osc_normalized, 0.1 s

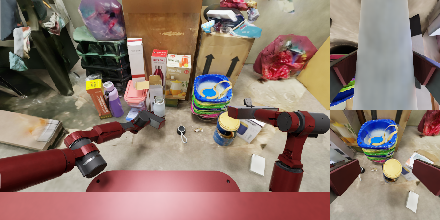R 565 -347 382, 75 0 -67, 1 -100 0, 86. L 747 32 107, 73 -41 -54, 50 87 1, 73. Base. Camera 91 -2 929, 65 0 -76, 0 -100 1

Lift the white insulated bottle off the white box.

[0.000, 0.000, 0.000, 0.000, 0.000, 0.000, -0.83, 0.000, 0.000, 0.000, 0.005, -0.001, -0.004, 0.31, 0.000, 0.000, 0.000]
